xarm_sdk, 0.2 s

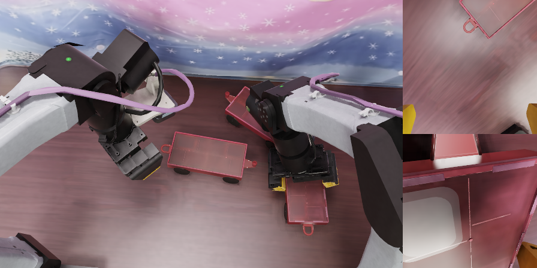R 225 -187 37, -15 -36 -92, 6 -93 35, 69. L 223 138 163, 13 -8 -99, -73 -68 -3, 93. Camera -79 -12 827, 44 4 -90, 9 -100 0
right.set_servo_cartesian([225.2, -187.3, 36.8, 159.0, 9.0, 0.1])
right.set_gripper_position(632)
left.set_servo_cartesian([222.6, 138.3, 163.0, -178.0, -8.5, -47.2])
left.set_gripper_position(846)

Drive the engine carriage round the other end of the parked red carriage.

right.set_servo_cartesian([168.2, -173.1, 43.8, 159.8, 10.8, -22.2])
right.set_gripper_position(615)
left.set_servo_cartesian([194.9, 142.8, 160.9, -180.5, -3.9, -40.5])
left.set_gripper_position(849)
